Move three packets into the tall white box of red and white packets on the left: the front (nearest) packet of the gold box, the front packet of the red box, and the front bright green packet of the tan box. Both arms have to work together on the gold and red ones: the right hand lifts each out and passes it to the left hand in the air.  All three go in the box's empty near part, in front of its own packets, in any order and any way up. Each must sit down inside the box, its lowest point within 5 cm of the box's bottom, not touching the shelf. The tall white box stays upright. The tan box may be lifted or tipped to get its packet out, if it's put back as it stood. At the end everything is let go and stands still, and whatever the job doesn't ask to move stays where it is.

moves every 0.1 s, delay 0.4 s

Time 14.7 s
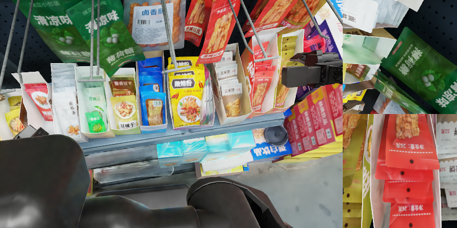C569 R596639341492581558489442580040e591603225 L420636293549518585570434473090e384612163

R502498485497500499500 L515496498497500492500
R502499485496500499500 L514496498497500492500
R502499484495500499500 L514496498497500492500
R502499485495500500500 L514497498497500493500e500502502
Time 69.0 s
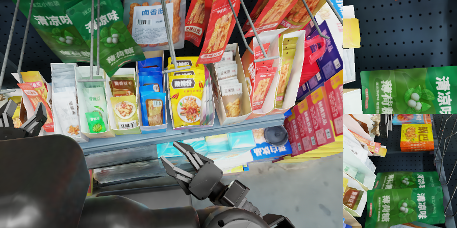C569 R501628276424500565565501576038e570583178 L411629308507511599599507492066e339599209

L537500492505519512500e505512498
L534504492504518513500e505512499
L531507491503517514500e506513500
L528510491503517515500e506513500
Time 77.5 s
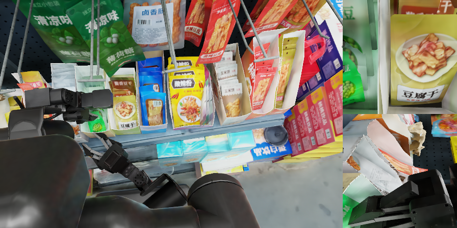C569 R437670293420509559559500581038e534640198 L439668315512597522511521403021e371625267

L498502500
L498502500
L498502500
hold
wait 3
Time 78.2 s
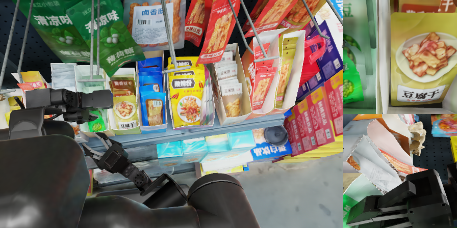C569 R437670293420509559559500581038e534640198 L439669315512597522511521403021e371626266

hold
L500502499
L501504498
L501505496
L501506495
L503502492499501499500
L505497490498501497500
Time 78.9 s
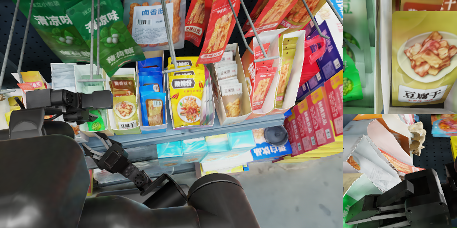C569 R437670293420509559559500581038e534640198 L439670315512597522511521403021e371626266

L506494487497502495500
L507492488498502495500
L506493487498501495500
L505493486497501495500
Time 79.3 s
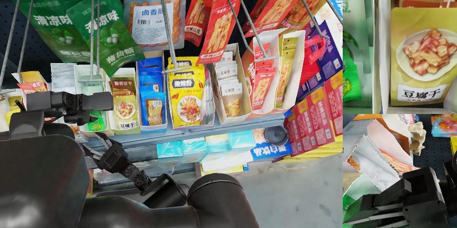C569 R437670293420509559559500581038e534640198 L440670314514596523511522403021e371627265

L504494486497502495500
L504495485497502495500
L503496486498501495500
L503497487498501496500
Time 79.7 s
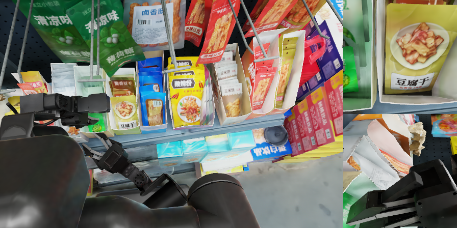C569 R437670293420509559559500581038e534640198 L441666311520595523511521403021e370628262

L503498488498501497500
L502500492498501498500
L502501493498501498500
L502500492498501498500
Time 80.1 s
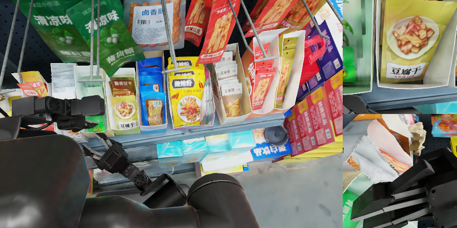C569 R437670293420509559559500581038e534640198 L442664307526594521511519402021e368629259

L502500491498501498500
L502500491498501498500
L502500491498501498500
L501501493
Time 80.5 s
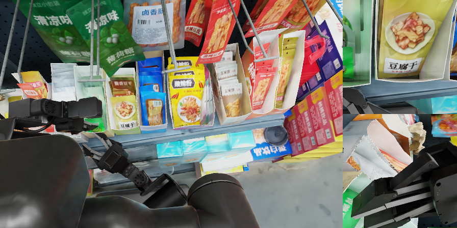C569 R437670293420509559559500581038e534640198 L443663305530593521511518402021e367630256

L501501495
L501501496
L501501496
L501502496
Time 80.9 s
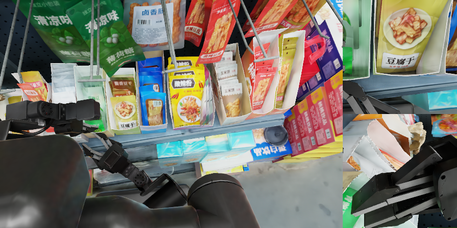C569 R437670293420509559559500581038e534640198 L443662304532593520511518402021e367631254

L501502496
L501501497
L501501497
L501501497
L501501498
L501501498
L501502498
L501502498
L501501498
L501501498
L501501498
L501501498
L501502493499501498500
L502502489498501496500
Re516503511 L502501486498500495500
Re520504514 L502501485498500495500
L501502488498501497500
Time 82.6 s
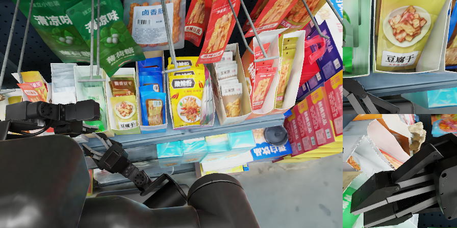C569 R437670293420509559559500581038e535640199 L444662303533592520510517402021e366631253

R499498500 L499503491
Re515502512 L499503493
Re518503514 L499503494
L499502495e503504496
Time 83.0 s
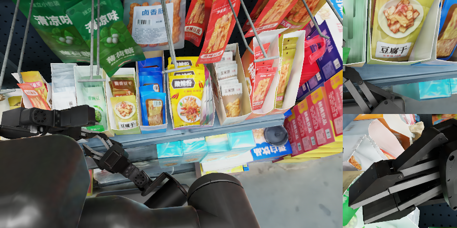C569 R437670293420509559559500581038e539640201 L445661298539590519511516402021e366633247

L499501496e504504496
L501501497
Re512501511 L501501498
Re512501511 L500500499
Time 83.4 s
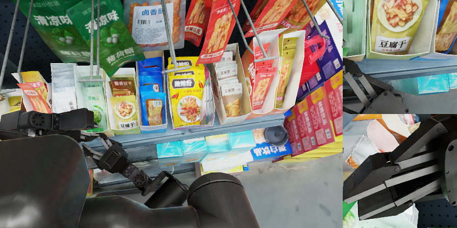C569 R437670293419509559559500581038e541641204 L445661297539590519510516402021e365634246

L500499500
L500498500
L500498502
L500497503
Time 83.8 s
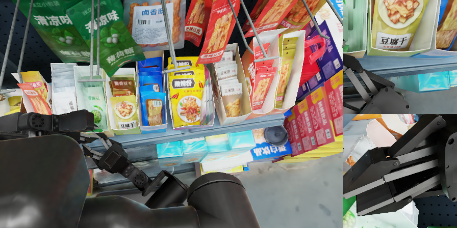C569 R437670293420509559559500581038e543641205 L445661296539590518510515402021e366635245

L500496503
Re507501507 L500494503
Re507501507 L500491504
L498492509501500501500
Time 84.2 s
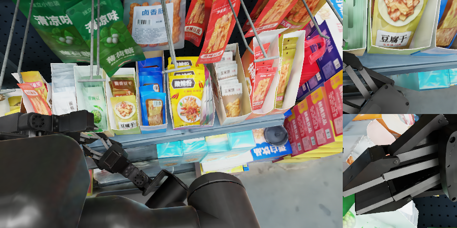C569 R437670293420509559559500581038e544641207 L445661295539591516510513401021e366634246

L497495513501500503500
L496496515501500503500
L498496514501500503500
L499496511
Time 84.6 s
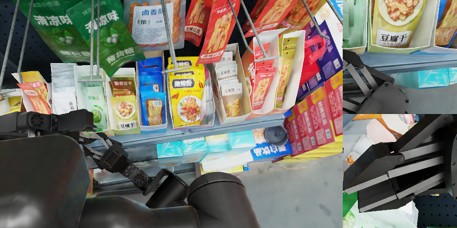C569 R437670293420509559559500581038e545641208 L444660295538591515510512401021e366633248

R501500497 L500496507
R502500495 L501496504
R502500493 L501496504
R502501493 L501496504
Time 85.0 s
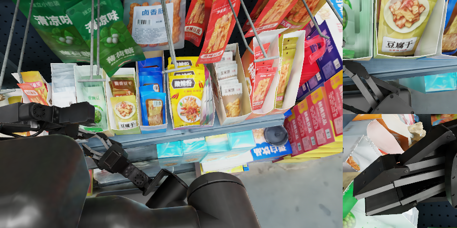C569 R437670293420509559559500581038e546641208 L443660299534593514509511401021e366631252

R501501495e506498501 L501497504
R501500495e506498501 L501499503e497496504
R501499495 L501501502e497496502
R502499495 L499502500
